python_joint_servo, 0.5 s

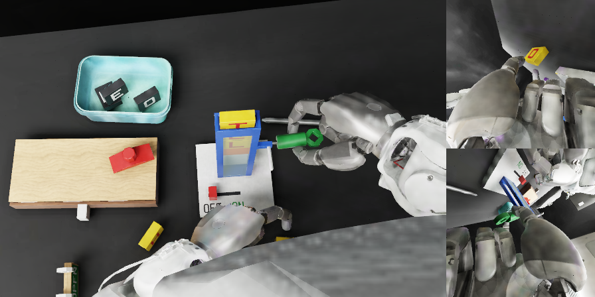R joints 89 -55 -31 104 -75 -29 -12, 415 -96 147, 5 61 -79, -100 8 0, 15, tips -42 -84 194, -42 -109 196, -24 -79 96, -4 -83 91, 16 -88 80. L joints 33 -34 16 89 -109 -14 0, 282 -63 47, -17 -71 -68, 97 -22 -1, 32, tips -45 74 197, -44 114 197, -25 76 99, -5 79 94, 14 82 84. Camera 191 54 871, 31 -5 -95, -17 -99 0
right.servo_j([1.561, -0.957, -0.533, 1.814, -1.303, -0.501, -0.215])
right.gripper.move(0.015)
right.move_thumb(-0.042, -0.084, 0.194)
right.move_index(-0.042, -0.109, 0.196)
right.move_middle(-0.024, -0.079, 0.096)
right.move_ring(-0.004, -0.083, 0.091)
right.move_little(0.016, -0.088, 0.080)
left.servo_j([0.578, -0.586, 0.282, 1.552, -1.905, -0.237, -0.002])
left.gripper.move(0.032)
left.move_thumb(-0.045, 0.074, 0.197)
left.move_index(-0.044, 0.114, 0.197)
left.move_middle(-0.025, 0.076, 0.099)
left.move_ring(-0.005, 0.079, 0.094)
left.move_little(0.014, 0.082, 0.084)

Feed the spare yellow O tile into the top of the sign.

right.gripper.move(0.010)
right.move_thumb(-0.042, -0.083, 0.194)
left.servo_j([0.571, -0.517, 0.267, 1.447, -1.919, -0.270, 0.031])
